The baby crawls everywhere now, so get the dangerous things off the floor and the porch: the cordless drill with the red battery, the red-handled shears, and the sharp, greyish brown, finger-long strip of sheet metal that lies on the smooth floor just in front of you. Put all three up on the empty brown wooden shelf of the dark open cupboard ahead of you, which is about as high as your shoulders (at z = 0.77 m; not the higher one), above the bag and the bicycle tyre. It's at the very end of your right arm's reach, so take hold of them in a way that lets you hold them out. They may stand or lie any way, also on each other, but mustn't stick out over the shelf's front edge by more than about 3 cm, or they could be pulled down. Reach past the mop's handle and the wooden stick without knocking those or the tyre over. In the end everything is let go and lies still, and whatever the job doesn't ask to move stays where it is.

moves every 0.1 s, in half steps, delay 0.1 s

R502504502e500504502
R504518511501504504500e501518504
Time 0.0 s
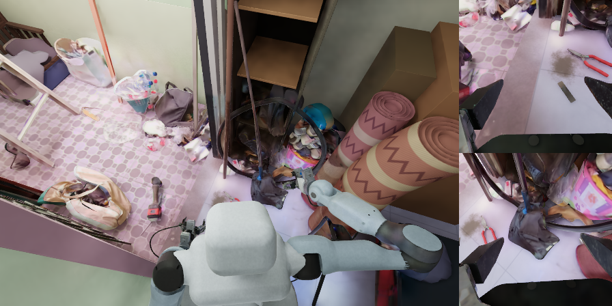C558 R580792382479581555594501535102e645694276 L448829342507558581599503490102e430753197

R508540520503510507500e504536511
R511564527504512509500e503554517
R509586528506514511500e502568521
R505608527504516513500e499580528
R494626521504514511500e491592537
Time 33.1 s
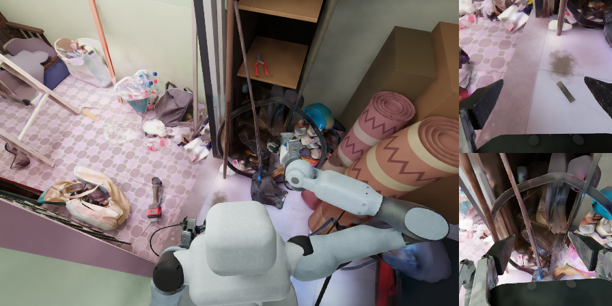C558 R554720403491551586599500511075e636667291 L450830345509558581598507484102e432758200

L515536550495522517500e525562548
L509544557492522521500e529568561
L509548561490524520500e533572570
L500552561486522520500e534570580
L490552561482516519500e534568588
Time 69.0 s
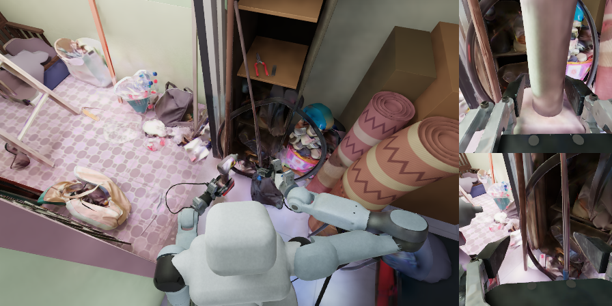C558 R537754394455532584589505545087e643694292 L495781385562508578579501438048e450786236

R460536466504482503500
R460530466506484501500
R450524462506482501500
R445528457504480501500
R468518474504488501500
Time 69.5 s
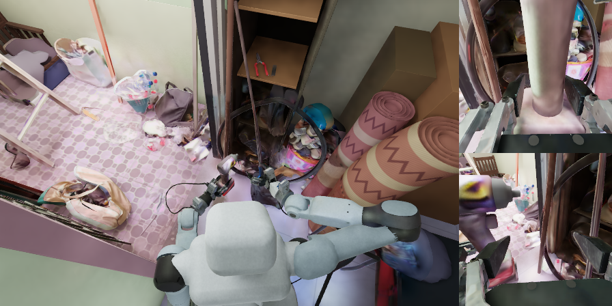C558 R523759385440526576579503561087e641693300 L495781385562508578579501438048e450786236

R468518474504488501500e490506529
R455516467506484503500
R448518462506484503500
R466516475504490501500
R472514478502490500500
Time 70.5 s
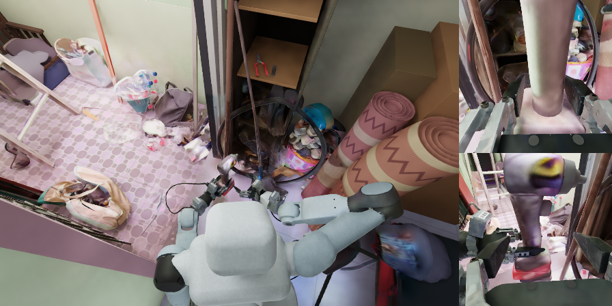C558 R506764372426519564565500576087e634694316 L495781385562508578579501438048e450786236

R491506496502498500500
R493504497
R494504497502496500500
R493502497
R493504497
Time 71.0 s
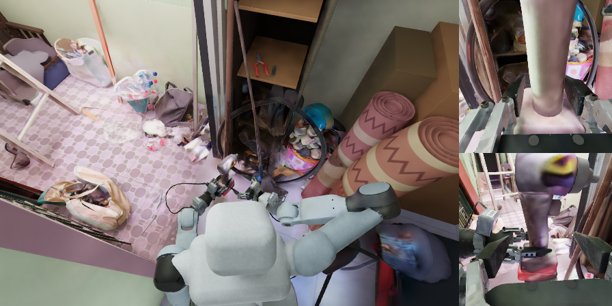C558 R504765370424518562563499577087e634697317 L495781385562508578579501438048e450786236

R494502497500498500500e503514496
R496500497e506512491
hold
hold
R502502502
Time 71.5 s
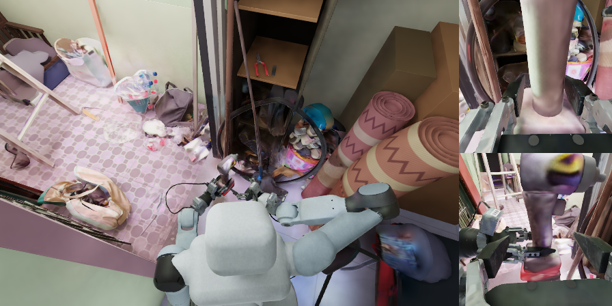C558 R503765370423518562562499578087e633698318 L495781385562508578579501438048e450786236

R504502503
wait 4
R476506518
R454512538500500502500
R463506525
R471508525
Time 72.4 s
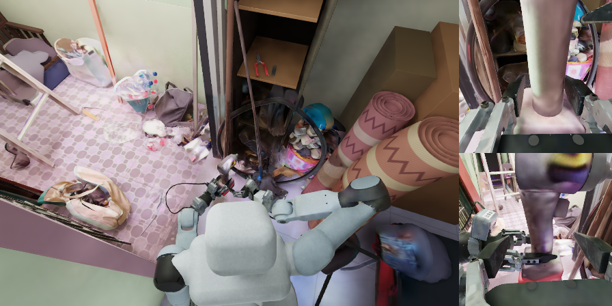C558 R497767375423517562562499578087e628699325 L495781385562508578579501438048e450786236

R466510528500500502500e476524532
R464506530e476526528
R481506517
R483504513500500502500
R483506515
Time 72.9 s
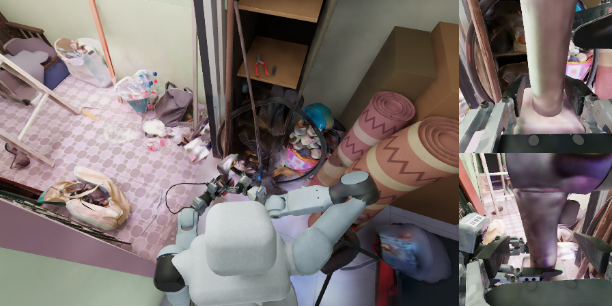C558 R491769380423517561562500578087e623703332 L495781385562508578579501438048e450786236

R483504515
R485502513e495516505
R488502510e498518502
R490502508
R491502506498500502500
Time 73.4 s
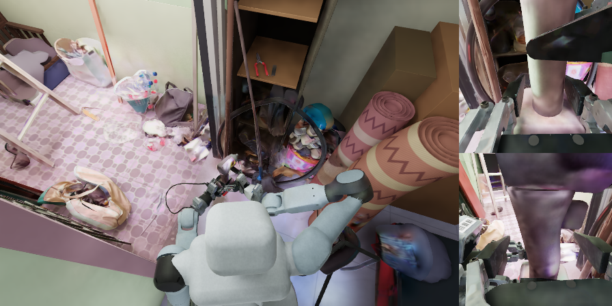C558 R487769383423516562562501578087e621706334 L495781385562508578579501438048e450786236

R493502507
R493502507
R493502507
R493500503500500502460
R498498500500500502460e503510496
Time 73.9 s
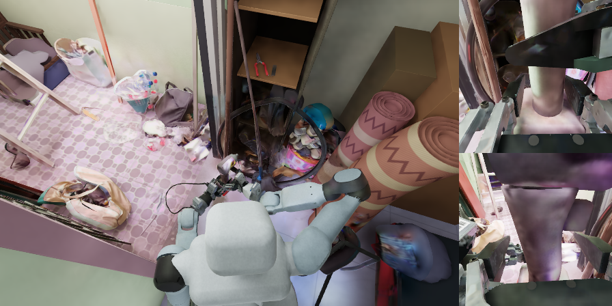C558 R486770384423517561562502578077e619706336 L495781385562508578579501438048e450786236

R498500500500500500460e505508495
R502500502500500500460
R502500502500500500460
R502500502500500500460
hold
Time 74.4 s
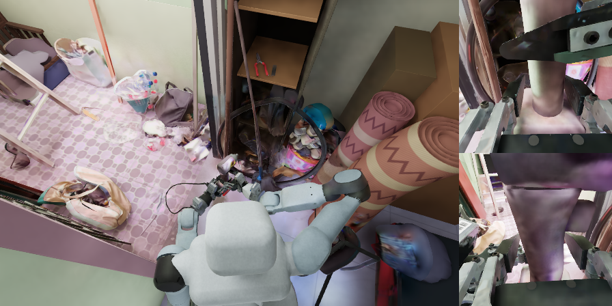C558 R485770384422516561562502579062e620707335 L495781385562508578579501438048e450786236

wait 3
L500500500500500500532
L500500500500500500532
R500496500 L498510500495500503528
R489476496503498505490 L498528498493500503511
R487476495503498505490 L498522498
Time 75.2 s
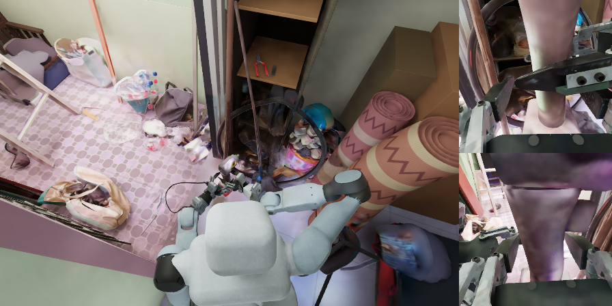C558 R487773384423519562563502578062e620708335 L495778385562506578578502438079e450786236

R490480498 L498520498
R496486501 L498512498
R498494500 L498508500
L500504500
hold
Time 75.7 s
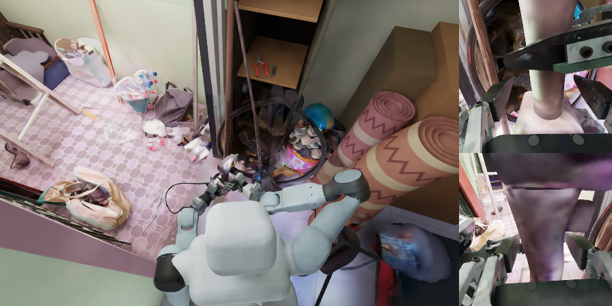C558 R486771384423517561562502578062e620707335 L495780385562507578578501438079e450786236

hold
hold
R508502510
R515506519
R534512543
R548518558
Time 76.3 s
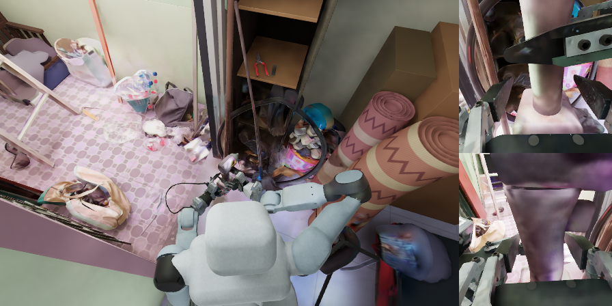C558 R488771387422516560561502579062e621707334 L495780385562507578578501438079e450786236

R546518556
R545518553e519506477
R547516554e521508477
R545514553
R552490547500512498490
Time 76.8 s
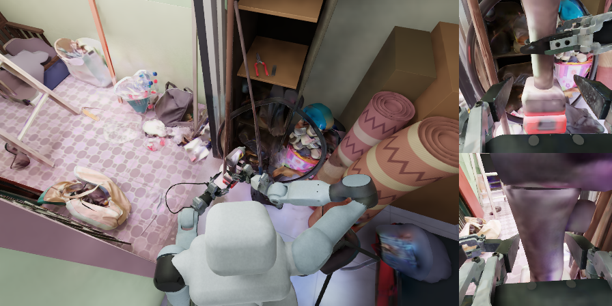C558 R497774398422517560561502579062e626706328 L495781385562507578578501438079e450786236

R558464538500516498490
R566430527500524498490
R566410517502528498490
R558398505502528498490
R555398502502526498490
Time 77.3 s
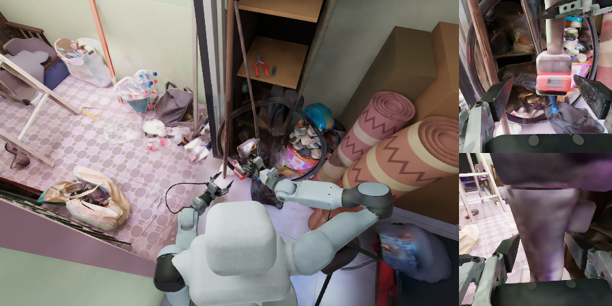C558 R515759406438519576577499563062e634701316 L495781385562507578578501438079e450786236

R558400503503528496490
R562400506503528496490
R560400503503528496490
R560398505505528497490
R560398505505528497490
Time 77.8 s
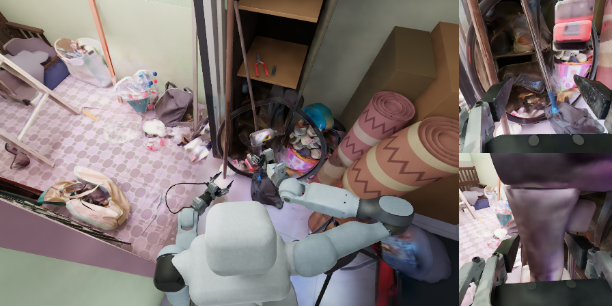C558 R532736407461520590591496541062e640697303 L495781385562507578578501438079e450786236

R562398508505528497490
R561398512505526495490
R561396514505526495490
R555396521505526495490
R548394528505524495490
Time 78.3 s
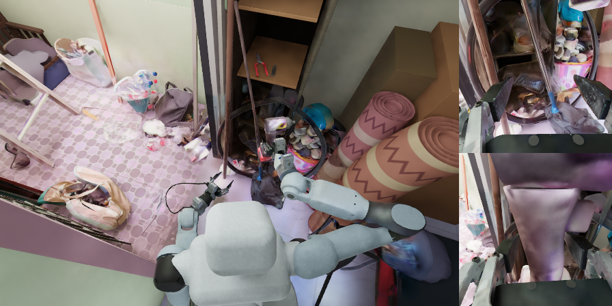C558 R547713409484520597598493517062e640692301 L495781385562507578578501438079e450786236

R538394538505522495490
R538392546507524495490e475464546
R531394553505522495490e470460551
R524398557503520496490
R516400566503518496490
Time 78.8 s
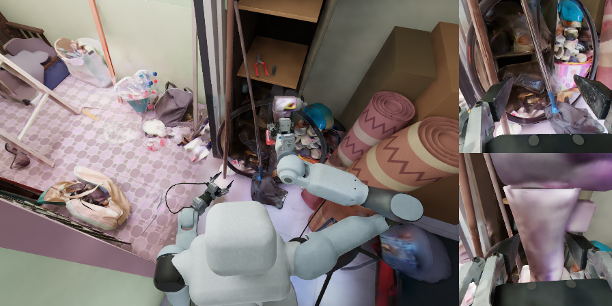C558 R553690418502520598599490500062e634682311 L495781385562507578578501438079e450786236

R513394572505516497490
R512396574503516496490
R512398576503518496490
R510394575503516496490
R510396573503516496490e436430526
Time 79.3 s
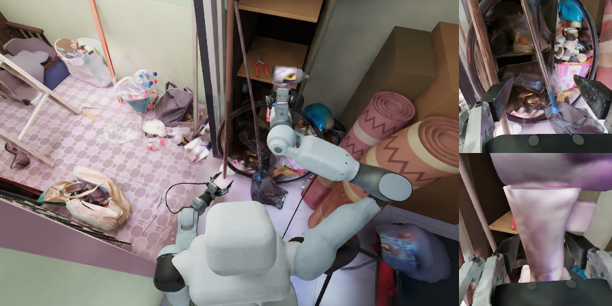C558 R551667435514518597599487489062e622669322 L495781385562507578578501438079e450786236

R516432546502512498490e462450509
R521470520502508498490
R521500508
R515502507
R515500507
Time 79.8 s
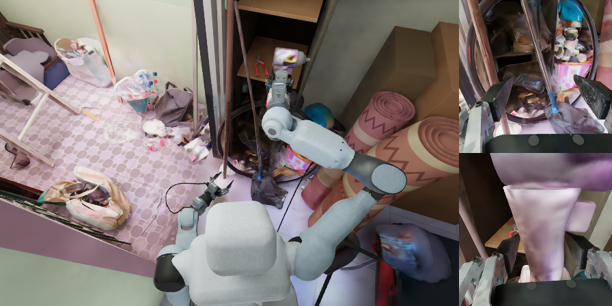C558 R552658440517516597598488485062e616662325 L495781385562507578578501438079e450786236

R515500507
R511498504
R506498501
R504498501
hold
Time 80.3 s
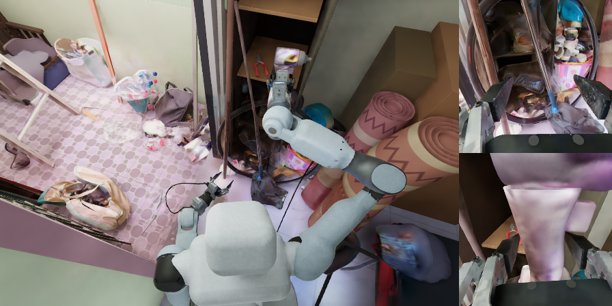C558 R553658441519517597598487483062e615662325 L495781385562507578578501438079e450786236

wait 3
R505500529500502500490
R507502560500506500490
R512510576500508500490
R508512553
R515508550498504502490e477488512
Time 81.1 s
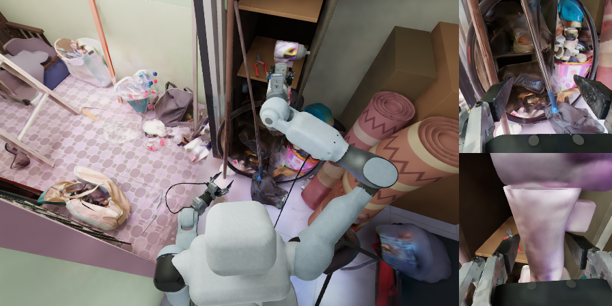C558 R555659452522516596597487480062e610661329 L495781385562507578578501438079e450786236

R517502560500504502490e473486513
R523500570
R521498549500504500490
R521506549
R517504560500502502490
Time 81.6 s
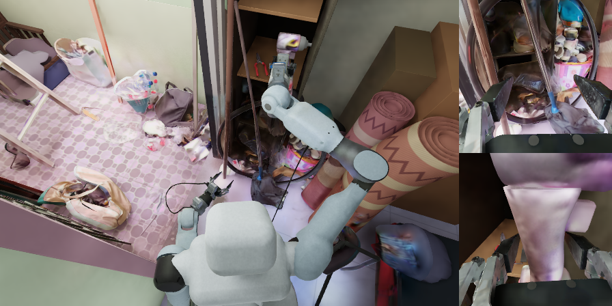C558 R559659466524517596597487478062e605660333 L495781385562507578578501438079e450786236

R525504572
R523504549
R525504548500506500490
R519502561
R521504571
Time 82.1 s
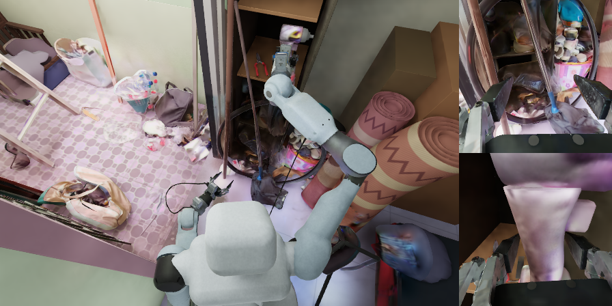C558 R563659481525516595596486477062e598662339 L495781385562507578578501438079e450786236

R523504549
R529502548
R525500562500504502490
R525502570e437504531
R523502549
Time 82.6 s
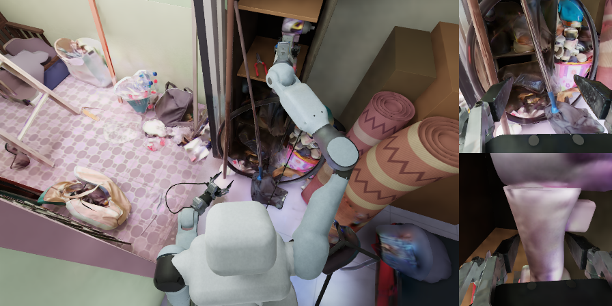C558 R568660496526517595596486476062e588664345 L495781385562507578578501438079e450786236

R527500542
R524500543
R518502542502504500490
R518502536
R517500528
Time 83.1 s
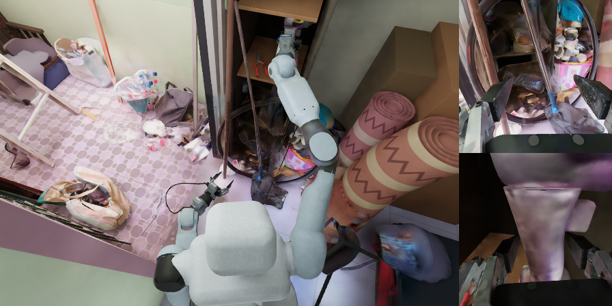C558 R572660506528517595596486474062e578666350 L495781385562507578578501438079e450786236

R515498519
R510502510
R503508505
R500510502
R498510502
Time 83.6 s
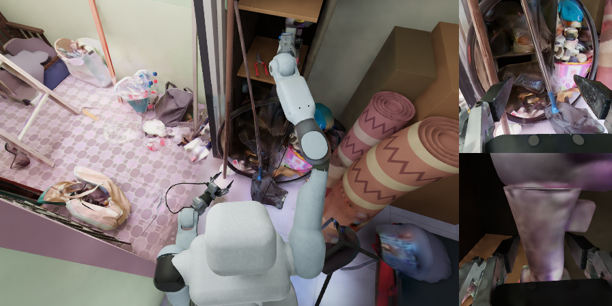C558 R574662508529517594595486473062e574668352 L495781385562507578578501438079e450786236

R498508502
R496508501
R498508502
R498506502
R498506502
